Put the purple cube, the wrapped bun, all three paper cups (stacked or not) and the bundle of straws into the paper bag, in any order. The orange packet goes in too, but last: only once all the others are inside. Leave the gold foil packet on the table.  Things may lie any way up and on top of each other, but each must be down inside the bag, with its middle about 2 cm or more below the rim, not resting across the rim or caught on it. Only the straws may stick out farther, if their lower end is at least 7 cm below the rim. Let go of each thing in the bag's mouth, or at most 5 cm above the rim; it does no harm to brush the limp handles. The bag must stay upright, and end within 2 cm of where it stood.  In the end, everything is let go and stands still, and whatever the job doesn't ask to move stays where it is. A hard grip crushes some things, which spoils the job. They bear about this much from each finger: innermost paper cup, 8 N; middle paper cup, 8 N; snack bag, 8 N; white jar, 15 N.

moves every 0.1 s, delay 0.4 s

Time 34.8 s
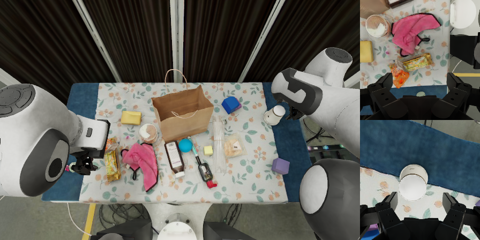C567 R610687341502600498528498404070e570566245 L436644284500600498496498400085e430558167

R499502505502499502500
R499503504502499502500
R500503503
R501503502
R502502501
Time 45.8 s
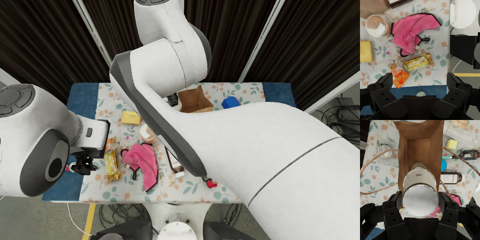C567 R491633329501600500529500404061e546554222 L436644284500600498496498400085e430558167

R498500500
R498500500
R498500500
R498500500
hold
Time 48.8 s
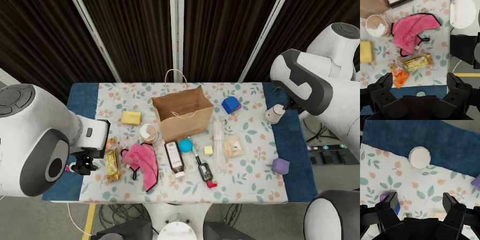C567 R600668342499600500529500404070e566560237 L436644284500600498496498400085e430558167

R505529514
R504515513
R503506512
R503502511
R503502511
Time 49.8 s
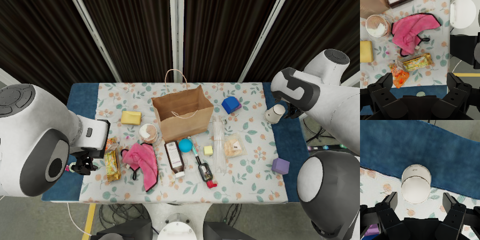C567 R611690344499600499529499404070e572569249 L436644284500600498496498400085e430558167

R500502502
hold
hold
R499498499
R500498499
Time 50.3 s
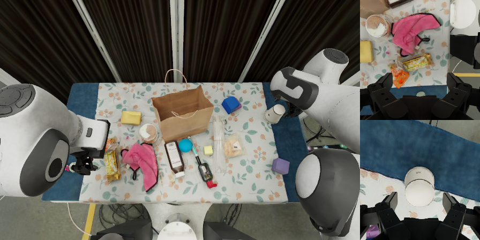C567 R611691346500600500529500404070e572570250 L436644284500600498496498400085e430558167

R500499498
R500499498
R500499498
R500499498
R500499498
R500499498
R500499498
R500499498
R500499498
R500499498
R500499498
R501501498
R501503499
R501508499
R500514499
R500518499
R501520500
R501519502500500500492
R501517503500500500492
R501513503500500500484
R501511504500500500490
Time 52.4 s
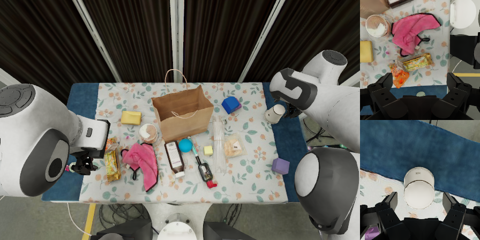C567 R611693345500600500529500404070e572571251 L436644284500600498496498400085e430558167

R501510504500500500493
R501510504
R501512504
R502514504
R502515504
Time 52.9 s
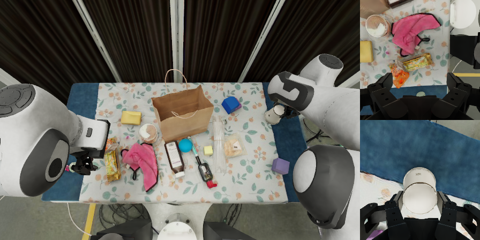C567 R611697345500600499529500404052e573572252 L436644284500600498496498400085e430558167

R502515503
R501513503
R501510504
R501508504
R501508504
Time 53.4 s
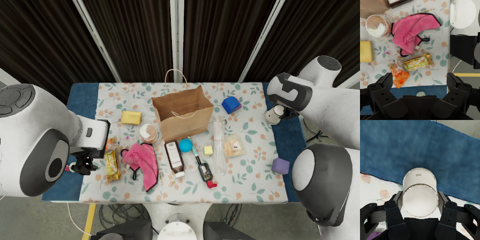C567 R611699345500600499528499404053e573573253 L436644284500600498496498400085e430558167

R501508504
R501508504
R501508504
R501508503
R501508501
R501509500
R501509500
R501509500
R501509500
R501508500
R501508500
R501508500
R501508500
R501508500
R501502500
R501495500
R501488500
R501482500
R501472499
R500464499
R497449497
R494437494
R476428491
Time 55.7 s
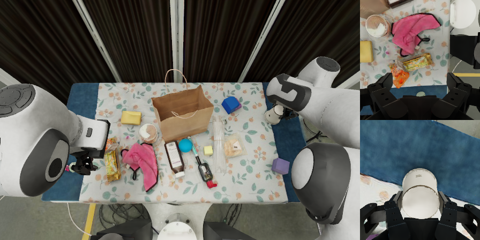C567 R612699345500600500528500404053e573573253 L436644284500600498496498400085e430558167

R459424488
R440426485
R428430481497501498500
R424434477497501498500
R425437474496501497500
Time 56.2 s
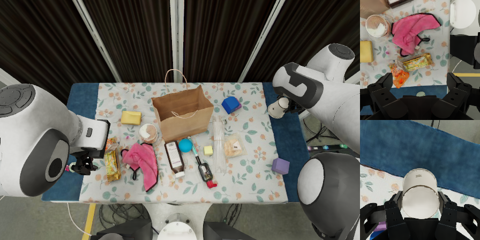C567 R609683347499600502529503404053e571567247 L436644284500600498496498400085e430558167

R429438473496502497500
R433438473496502496500
R435438474497503496500
R436439474497503496500
R434442475497503495500
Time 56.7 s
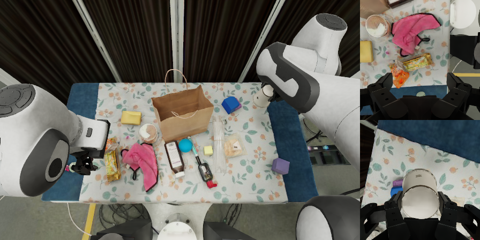C567 R582659347497600503531504405053e562558234 L436644284500600498496498400085e430558167

R433444477497503495500
R429454478497503495500
R427462478497503495500
R424476477497503494500
R423485477497504494500
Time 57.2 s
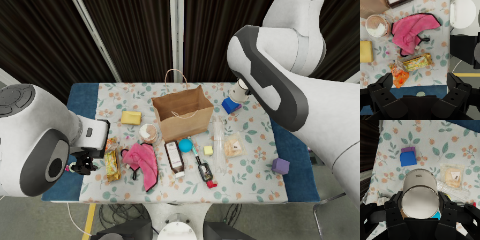C567 R553639342495600502531504405053e556553223 L436644284500600498496498400085e430558167

R424491477498504494500
R426493478498504494500
R436495482498503494500
R445497486498503494500
R463502491498503494500
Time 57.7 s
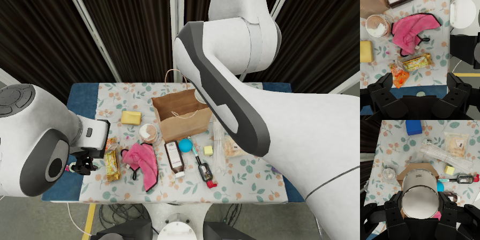C567 R519629336495600502532503405053e551552219 L436644284500600498496498400085e430558167

R476507495498504494500
R491511498499504494500
R499513501499504494500
R504508502500503495500
R505502503501503495500
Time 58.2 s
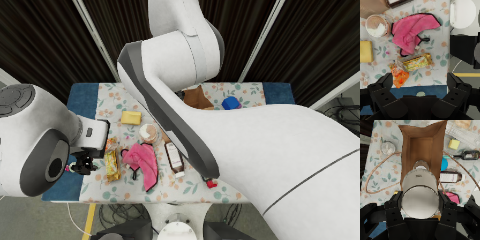C567 R492629329495600501532502405053e547553220 L436644284500600498496498400085e430558167

R506498503502503495500
R506495502502503495500
R506494502502503495500
R506495502502503495500
R504495501502502496500
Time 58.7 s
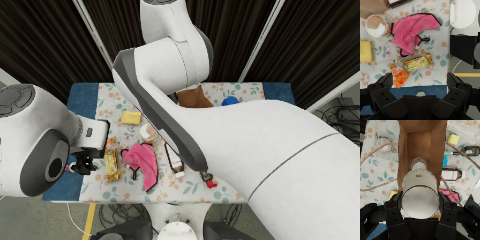C567 R490634328496600498531499405053e546554223 L436644284500600498496498400085e430558167

R502496499501501497500
R501497498
R502498497
R502499497
R503499497
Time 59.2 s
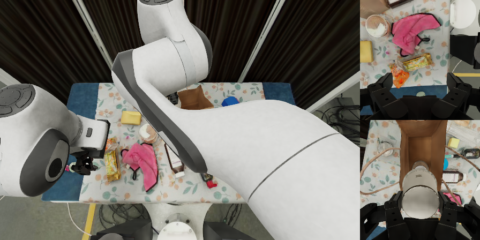C567 R491634330499600500529500404053e546554223 L436644284500600498496498400085e430558167

R502499497
R502499498
R501499499
hold
hold
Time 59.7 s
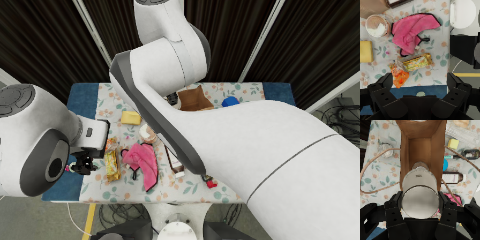C567 R491633329500600500529500404053e545554223 L436644284500600498496498400085e430558167

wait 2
R501501500500500500517
R501500500500500500517
R501501500500500500514
R501500500500500500506
hold
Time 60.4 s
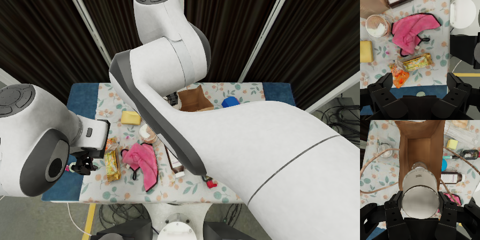C567 R491633329500600500529500404054e545554223 L436644284500600498496498400085e430558167

hold
hold
hold
hold
hold
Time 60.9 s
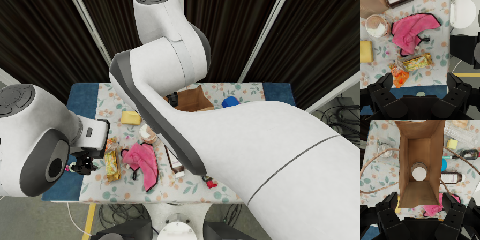C567 R491633329500600500529500404070e546554223 L436644284500600498496498400085e430558167

hold
R512500498500502500500
R524500496500503500500
R549501491500507501500
R569501486500509501500
R583501481500511501500
R589501477501511502500
R588501475501511503500
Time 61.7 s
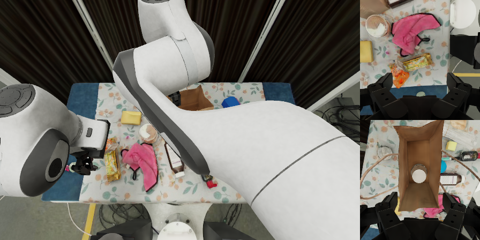C567 R495633329501600500527500404070e547553222 L436644284500600498496498400085e430558167

R586502475501511504500
R583507475502512505500
R581512474502512505500
R576524471503512504508
R572534468503511504508
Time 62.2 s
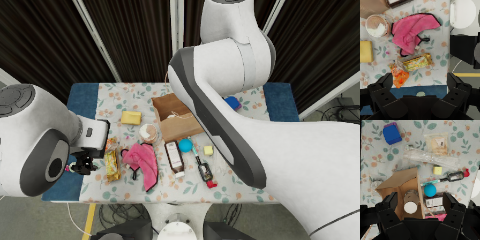C567 R528632325504600498511498401070e552550211 L436644284500600498496498400085e430558167

R564547464504511503506
R560555461504511502500
R557561458504511501500
R556562457504511501500
R556562457504511500500
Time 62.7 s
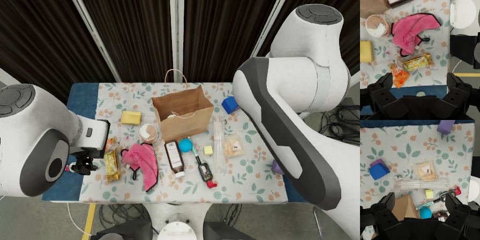C567 R561637315502600497494497400078e557549200 L436644284500600498496498400085e430558167

R557561458504511500500
R555563460504511500500
R554566462503511499500
R547571468503507499500
R542576474502504499500
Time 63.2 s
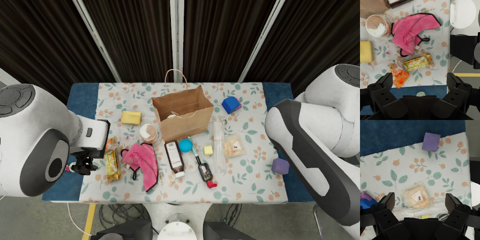C567 R585659300500600497477497403078e559549195 L436644284500600498496498400085e430558167

R529573484
R519567492
R509551500
R504538504
R502523505
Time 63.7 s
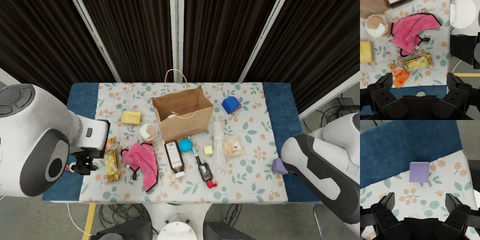C567 R604682286499600499465499406078e563550201 L436644284500600498496498400085e430558167

R501512507
R500506507
R500503508503500500500
R500503508503500500500
R500503508503500500500
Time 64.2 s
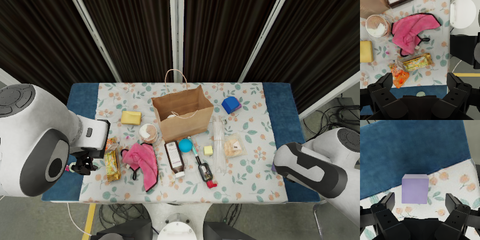C567 R607697283500600497465497406078e567552215 L436644284500600498496498400085e430558167

R500504506
R500504503
R500504501
R500502501
hold
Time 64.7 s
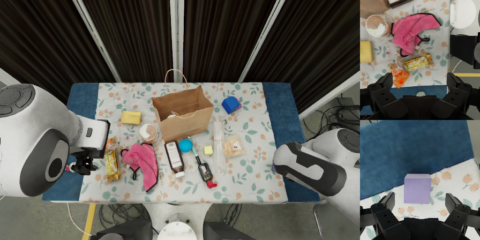C567 R607698284500600499465499406078e567552215 L436644284500600498496498400085e430558167

hold
hold
hold
hold
hold
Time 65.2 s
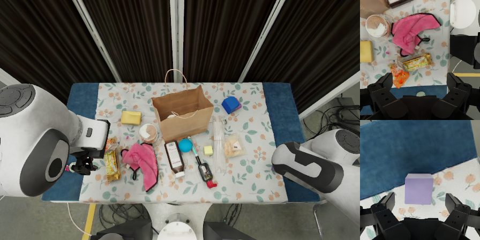C567 R607699285500600500465500406078e567552217 L436644284500600498496498400085e430558167

hold
R500510499
R501520499
R502532500500501500500
R503540500
R503537499
R504530500
R505518501499500499460
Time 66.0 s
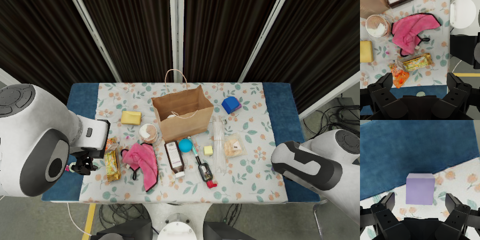C567 R607700285500600501464501407078e567553219 L436644284500600498496498400085e430558167

R506508502500500500460
R506502502500500500460
R505499501501500500460
R504499500501500500460
R503500499500500500460
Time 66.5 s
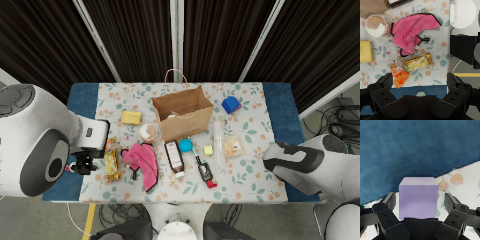C567 R606711285500600499464499407071e569557230 L436644284500600498496498400085e430558167

R503500499500500500460
R502500499500500500460
R501500500500500500460
hold
hold
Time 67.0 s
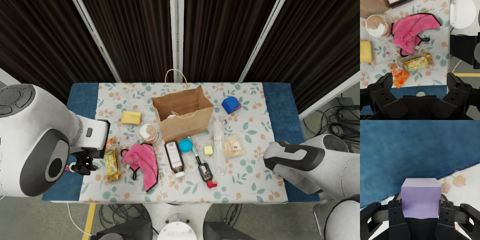C567 R607712285500600500464500407045e570557231 L436644284500600498496498400085e430558167

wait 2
R500488500
R500476500
R498451500
R495429499
R480417506
R466413512500501500490
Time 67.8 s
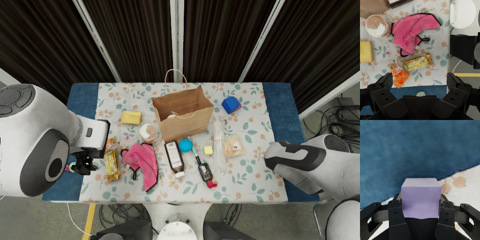C567 R608711285500600500464500407045e570557229 L436644284500600498496498400085e430558167

R448420519
R436429524
R431437527
R431441529
R434443530497501499490
